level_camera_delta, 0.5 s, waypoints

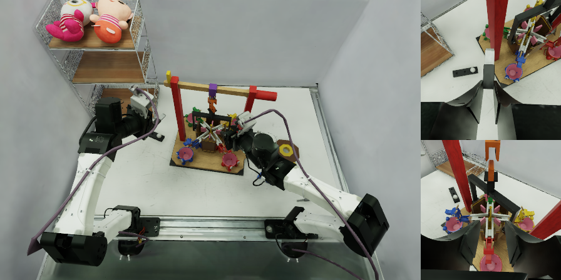R 84 705 460, -56 12 82, 82 -5 56, 40. L -188 673 461, 49 49 72, 82 2 -57, 17. Camera 953, 2 86 51, 100 -3 0

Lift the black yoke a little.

R474495527507498513499 L610456511495529500483
